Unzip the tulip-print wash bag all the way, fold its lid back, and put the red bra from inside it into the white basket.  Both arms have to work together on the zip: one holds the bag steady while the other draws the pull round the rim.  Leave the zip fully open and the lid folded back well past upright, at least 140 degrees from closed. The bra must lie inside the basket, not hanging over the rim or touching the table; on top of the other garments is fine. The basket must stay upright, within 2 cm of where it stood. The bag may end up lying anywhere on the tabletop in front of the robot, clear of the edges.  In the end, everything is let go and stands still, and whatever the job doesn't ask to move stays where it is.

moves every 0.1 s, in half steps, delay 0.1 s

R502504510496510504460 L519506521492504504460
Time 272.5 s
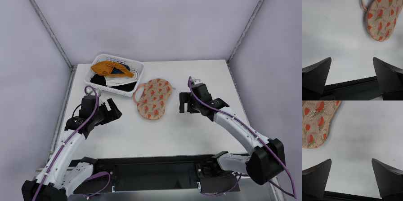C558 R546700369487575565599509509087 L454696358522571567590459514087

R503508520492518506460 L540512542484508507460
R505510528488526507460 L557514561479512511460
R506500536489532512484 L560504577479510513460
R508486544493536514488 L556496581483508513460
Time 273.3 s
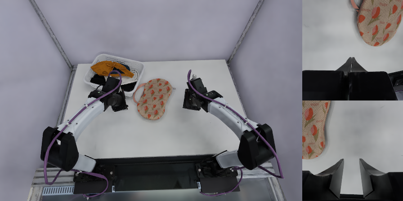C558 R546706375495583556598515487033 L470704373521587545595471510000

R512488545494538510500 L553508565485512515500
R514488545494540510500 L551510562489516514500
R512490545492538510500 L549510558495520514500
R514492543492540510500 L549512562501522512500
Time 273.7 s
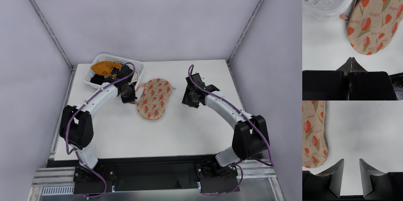C558 R547708380499586551594518471033 L480708384519591536597477506000

R516494541492540510500 L551514564507526512500
R514492539492538510500 L551514564511528513500
R514492539490538510500 L553514569516530511500
R514492541490538510500 L553514573516530511500
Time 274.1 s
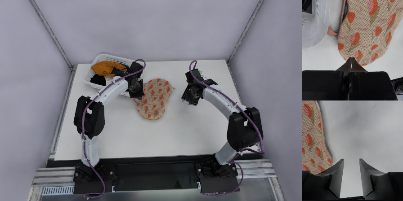C558 R548710386504590544586519453033 L490713393520592534598482493000

R512494539490538510500 L553514575518528509500
R512496535490538510500 L556514579518530509500
R510496533487538511500 L555516575518530511500
R510496533487538511500 L557516575518530511500
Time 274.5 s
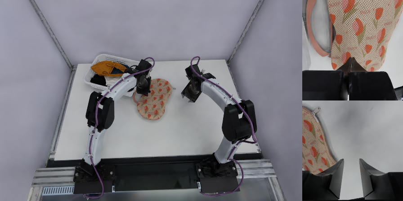C558 R550711391507592538578518440033 L499717402522591536597485481000

R512498539485542513500 L534508550514522509500
R514502541483546513500 L513500527508514506500
R514504543481550515500 L496490508504508506500
R514504543479552515500 L498482508506504504500
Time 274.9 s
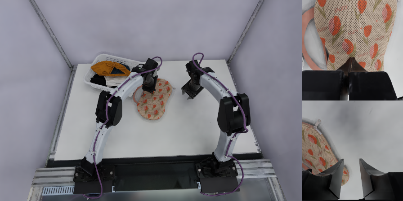C558 R551714398508595529563517424033 L505721408523590537595488470000

R514504539477552515500 L500482510506502502500
R512504537477552515500 L499484512506502502500
R513504531477550515500 L499484512506502502500
R513504523477546513500 L499484512506502502500
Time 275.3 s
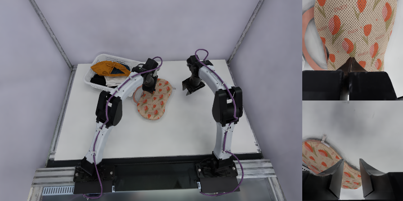C558 R553717406507598518542513410033 L505721408523590537595489469000

R511500517479540511500 L499484512506502502500
R510496506484528507500 L499486512506502502500
R510494502486524507500 L500488510
R510494502488522505500 L498494506
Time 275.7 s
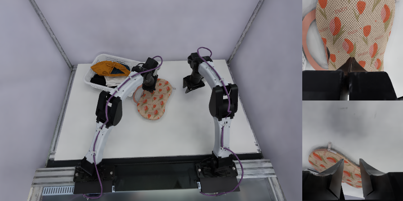C558 R553718410505599510529508405033 L505720408523589538594489469000

R512494509488524505500 L498494506
R514498511488524505500 L498494506
R514500509488524505500 L500494506
R512498503488520505500 L500494506
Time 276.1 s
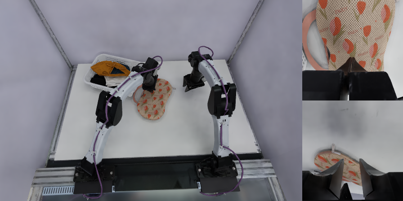C558 R554719412503600507521506402033 L505720408523589539594489469000

R510494496492514504500 L500494506
R508490494494510502500 L498494506
R508488492496506500500 L498494506
R510488494496506500500 L498494506
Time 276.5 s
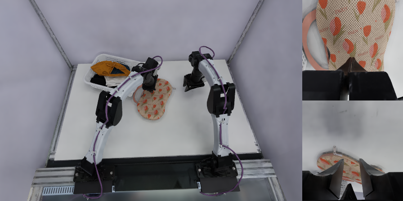C558 R554720413502600504516504401033 L505720408523589538594489469000

R508490494496504500500 L500494506
R510488494 L500494506
R510488496 L500494506
R508488496 L500494504
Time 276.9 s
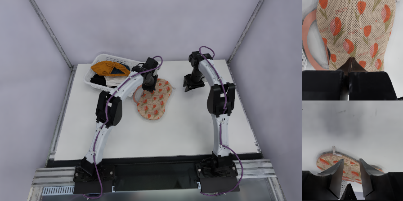C558 R554720413502600504516503401033 L505720408523589539594490469000

R508488498 L500494504
R508490498 L500496504
R508490498 L500496504
R508490496 L500496504
R510490496 L502496504
R510490496 L502496504
R508490496 L502496504
R508492496
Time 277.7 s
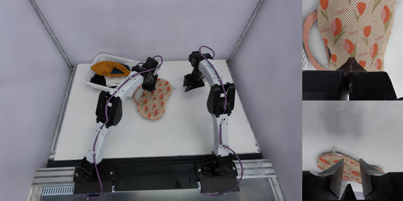C558 R554720413502600504516504401033 L505719409523589539594490468000

R508490496
R510492496
R508490496
R508490496
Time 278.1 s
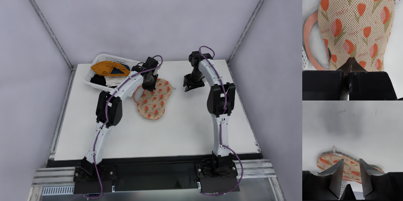C558 R554720413502600504516504401033 L505719409522589540594490468000

R508490496
R508490496
R510490496
R508492498
R508496498
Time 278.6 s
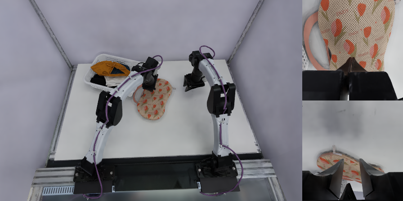C558 R554718412502600504515503401033 L505719409522589540594490468000

R506500498
R504500498
R504500498
R504500498
R504502496 L498516500
R504504492 L500532500
R507504488 L500548500
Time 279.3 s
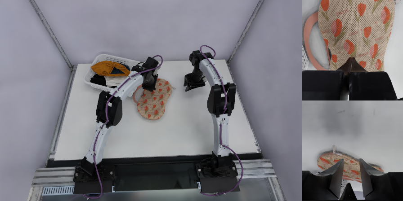C558 R555718412502600503515503401033 L505719409522589540594490468000

R507506484496502502500 L500564498
R507500484 L493572488494500504500
R505492488 L487574479490500508500
R505490486 L479582469483500511500
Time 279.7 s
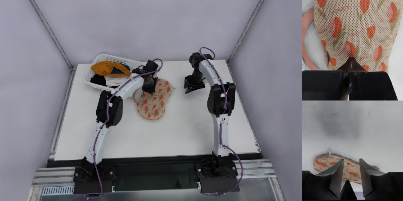C558 R555722409502600498515498401033 L505725409522589539594491468000

R505482488 L472602457475500515500
R504472492508502502500 L472600451471484513500
R504468494510502504500 L477598445466470508500
R504470492508502504500 L477598437462456506500
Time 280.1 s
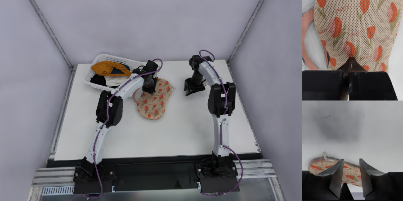C558 R555724407501600497515497401033 L505725409522589539595490470000

R506476490506502504500 L477598431458446502500
R506478490506500502500 L479598425456442502500
R505478488506500502500 L480598421454440500500
R505476488506500502500 L482598415450440500500
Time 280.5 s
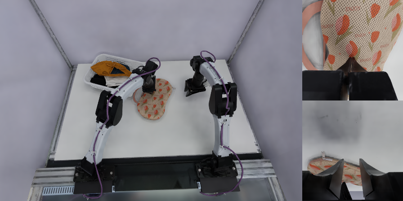C558 R556724406500600496514496401033 L504725410517590541599485491000

R504474490508500502500 L484598407448440498500
R504474490508500502500 L487598401446440497500
R504476490508500502500 L489596397446440497500
R504478490506500502500 L489596391444442497500
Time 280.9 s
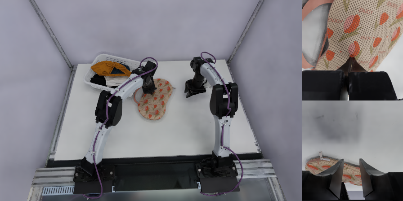C558 R556724404500600496514496401033 L504725410514590540596477519000

R504478490506500502500 L489596387442444497500
R506478492506500502500 L487596391446460501500
R506478492506500502500 L487594387444460503500
R506476494508500502500 L487594389448474508500
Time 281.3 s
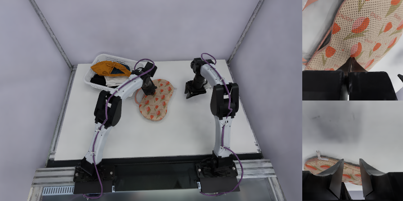C558 R556725403499600495514496401033 L504725409512592538584470545000

R504476496508500502500 L485594391449484510500
R504476494508498502500 L485592385448480508500
R504474496508498502500 L485592387449484510500
R504476496506498502500 L485592387449490510500
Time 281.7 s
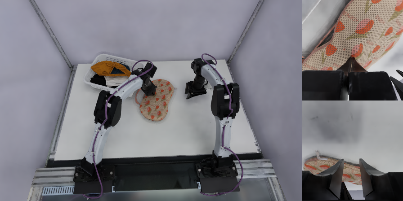C558 R556725402499600496513496401033 L504725409512592537577468556000

R504476498506500502500 L485592391451498514500
R504476494506500502500 L490590371451494512500
R504478494506498500500 L490590373451494512500
R504478494506498500500 L488590373453498514500
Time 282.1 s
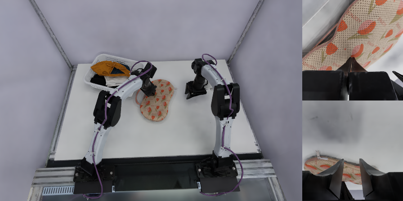C558 R556725402498600496513496401033 L504725408512592536573467559000

R504476496506498500500 L485590383453502516500
R504476494506498500500 L484590373453494514500
R504476494506498500500 L482590377453496514500
R504476494506498500500 L482590379455498516500
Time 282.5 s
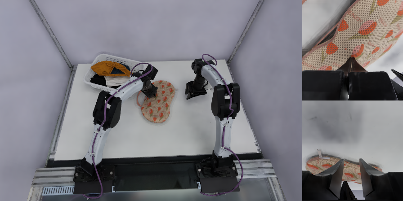C558 R556725401498600495513496401033 L506725405513592536569466563000

R504476494506498500500 L479590387455502518500
R504478492506498502500 L480588375455494516500
R504480494506498502500 L478588377455496516500
R504486496 L478588379455498518500
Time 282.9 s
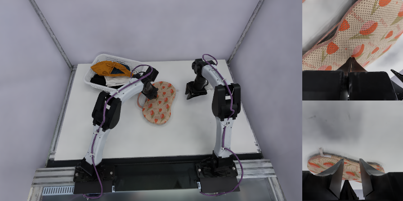C558 R556724401498600496513497401033 L507725402514593535566465566000

R502490498 L475588389455502520500
R502490494 L474586377455494518500
R502490494 L474586379457494518500
R502488494 L472586381457498518500
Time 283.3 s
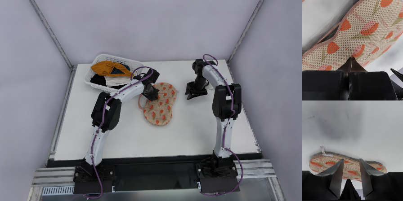C558 R557724400498600496513497401033 L508725400514593535563464569000

R502486498 L469588388457502520500
R502486496 L470586380457496520500
R502488496 L469586382459496520500
R502488496 L469586384459498520500
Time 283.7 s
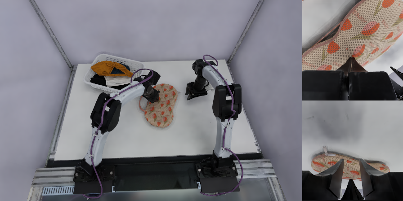C558 R557724400498600496513496401033 L509725397515593534561464571000

R502488494 L472584373457494520500
R502488494 L468584380459496520500
R502488494 L465584384459498522500
R502486494 L468584376459496522500
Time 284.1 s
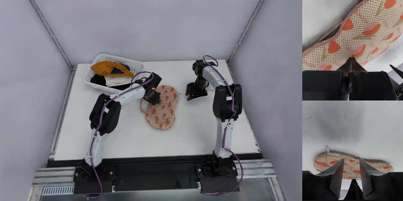C558 R557724399498600496513496401033 L510725394516593533558464573000

R502488496 L463584384459496522500
R502488496 L461584388461498522500
R502488496502498502500 L464584380461496524500
R502488494 L459582388461498524500
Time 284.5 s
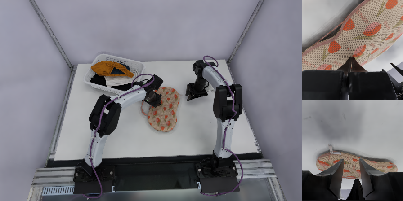C558 R557724399497600496513497401033 L512726391516593533554464576000

R502488494 L459582386461498524500
R502490492 L459582382461498524500
R502490492 L457582388461498524500
R502490492 L457582384461498524500
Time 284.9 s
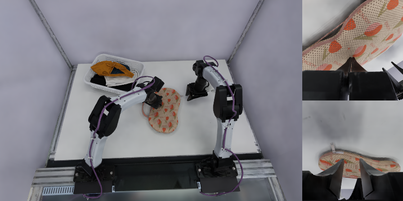C558 R557725398497600496513496401033 L513726388517593532551464578000

R502488494 L457582386463498526500
R502488494 L455580386463498526500
R502488494 L455580386463498526500
R502488496 L451580392463498526500
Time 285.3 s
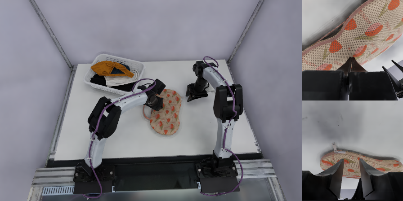C558 R557725397497600495513496401033 L515726384516593532549464579000

R502488494 L450582406463500526500
R502490492 L450584416463502528500
R504490492502498502500 L450586420463504528500
R502488494 L452586420463504528500
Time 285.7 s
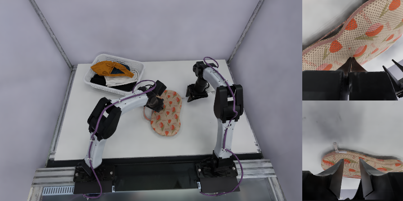C558 R557725396497600495513496401033 L515726383516593532548464580000

R502488498 L450586420463504528500
R502488498 L450586420463504528500
R502488498 L452586420465504526500
R502488498 L450586420465504526500
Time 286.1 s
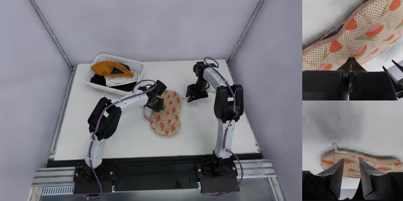C558 R557725396497600495513496401033 L515726383516594532548465580000

R502488498 L450586420465504526500
R502490498 L452586420465504526500
R502492498 L452586420465504526500
R500496496 L452586420465504526500
R500502496 L452584420465504526500
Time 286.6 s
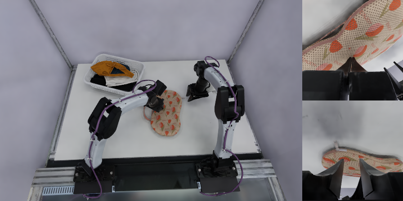C558 R557723397496600497514498401033 L515726383516594532548465580000

R500504496 L450586420465504526500
R500504496 L450586420465504526500
R500504496 L452586420465504526500
R500504496 L450586420465504526500
R500504496 L450586420465504526500
R500504496 L452586420465504526500
L450586420465504526500
L450586420465504526500
L450586420465504526500
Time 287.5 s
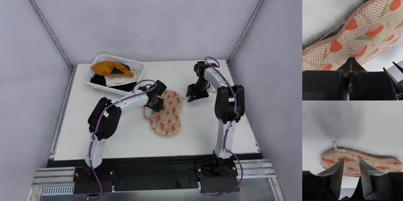C558 R557724396496600496514497401033 L515726383516594532548465580000

L450586420465504526500
R497504512504496500500 L449588428467502528500
R495508524506490500500 L449590434469502529500
R490514536506486500500 L449594442471502529500
R488518543508482498500 L446596447473502529500
R486526551508480498500 L446596447473502529500
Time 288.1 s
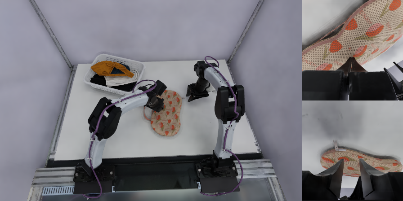C558 R557723399496600499518500402033 L515726383516594531548465580000

R486534547504480498500 L448594448475502527500
R486538545504480496500 L448594446473502527500
R486536547504480496500 L448594446473502527500
R486542533504484496500 L448594446475502527500
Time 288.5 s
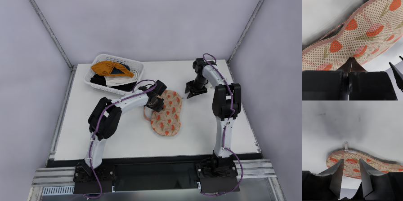C558 R556725404496600502525503403033 L515726383516594531548465580000

R487548521502488496500 L448594446475502527500
R490544510500492496500 L448594446473502527500
R488548503498494496500 L448594446473502527500
R488554499494496496500 L448594446473502527500
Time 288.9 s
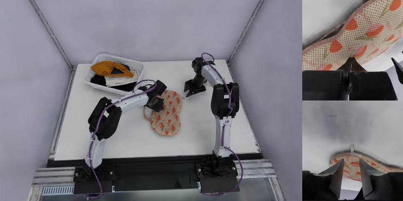C558 R555727408495600505529506405033 L515726383516594531548465580000

R486558497494496496500 L448594446475502527500
R488552497494496496500 L448594446475502527500
R484548495494498496500 L448596446473502527500
R480542495494498496500 L448596446473502527500
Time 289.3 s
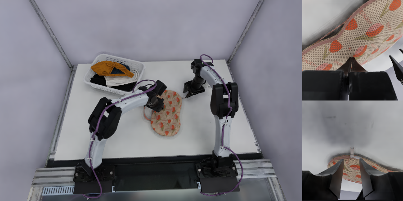C558 R555729407495600505530506405033 L515726383516594531548465580000

R476540493494498496500 L448594448475502527500
R474540493494498496500 L448594446473502527500
R482540493494500496500 L448596446473502527500
R488536495494502496500 L448594448473502527500
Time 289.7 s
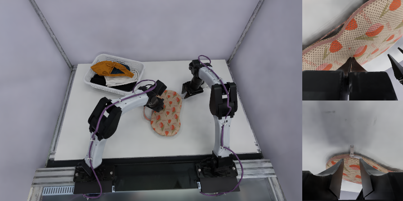C558 R552730407495600505532506405033 L515726383516594531548465580000

R494534498494502496500 L448596446473502527500
R494532498494502496500 L448594446475502527500
R494532498494502496500 L448594446475502527500
R494532500494502496500 L448596446473502527500
R494532500494502496500 L448596446473502527500
R494532500494502496500 L448594446473502527500
R494532500494502496500 L448594446475502527500
R494532500494502496500 L448596446473502527500
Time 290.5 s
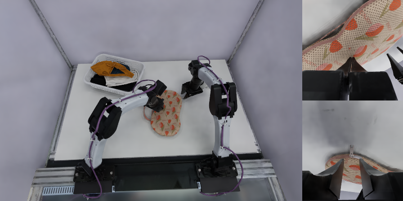C558 R552731406495600504532505405033 L515726383516594531548465580000

R494528500 L448594446473502527500
R496516502 L448594446473502527500
R500500506 L448594446473502527500
R502494508 L448594446475502527500
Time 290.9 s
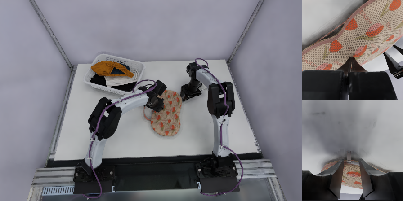C558 R551736405497600500532502405033 L515726383516594531548465580000

R502494508 L448594446475502527500
R502494508 L448594446473502527500
R502494506 L448594446473502527500
R502494506 L448596446473502527500
R502494506 L448594446475502527500
R502492506 L448594446475502527500
R502494506 L446596445473502527500
R502494506 L448594446473502527500
R502494506 L448594448473502527500
R502494506 L448594446475502527500
R502494506 L448594446475502527500
R500490506 L448594446473502527500
R500488506 L448596446473502527500
R498488504504500500467 L448596446473502527500
R498488504504500500467 L448594446475502527500
R498488504502500500479 L448594446473502527500
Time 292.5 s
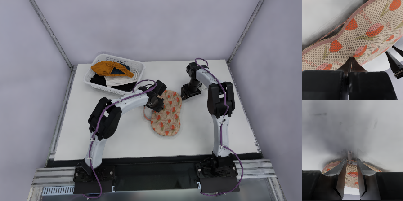C558 R551736406497600502531503405011 L515726383516594531548465580000

R500488500502500500490 L446596447475502529500
R500488500502500500490 L446594447475502529500
R498488500502500500490 L446594447475502529500
R500488500 L446594447475502529500
R500488500 L446594447475502529500
R500488500 L446596447475502529500
R498488500 L446596447475502529500
R500488500 L446594447475502529500
R500488500 L446594447475502529500
R500488500 L446596447475502529500
R498490500 L446594447475502529500
R500488500 L446594447475502529500
R498488500 L446594447475502529500
R500490500 L446594447475502529500
R500488500 L446594447475502529500
R500488500 L446594447475502529500
R498490500 L446594447475502529500
R498488500 L446594447475502529500
R498488500 L446594447475502529500
R500488500 L446596447475502529500
R500488500 L446594447475502529500
R498488500 L446596447475502529500
R500490500 L446594447475502529500
R498488500 L446594447475502529500
R500488500 L446594447475502529500
R500490500 L446594447475502529500
R500488500 L446594447475502529500
R500488500 L446594447475502529500
R498500508502490498490 L446594447475502529500
R497510514502480496490 L446594447475502529500
R493514524502468496490 L446594447475502529500
